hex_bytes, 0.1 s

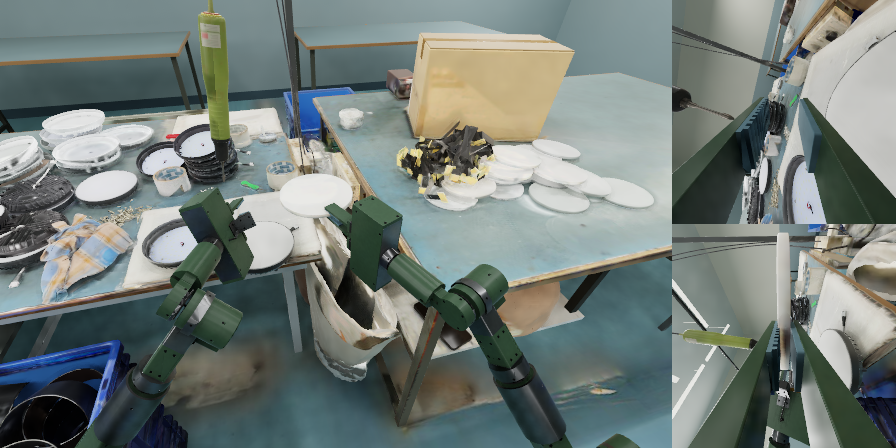R -4 377 490, -61 0 80, 0 100 0, 8. L -199 403 532, 4 22 98, 32 92 -22, 26. Base. Head 0 40. Camera 522, 0 64 77, 100 0 0

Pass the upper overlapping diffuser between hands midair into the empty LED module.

800800800800800800FFF9CA82B72389F8F4937B19800800800800800
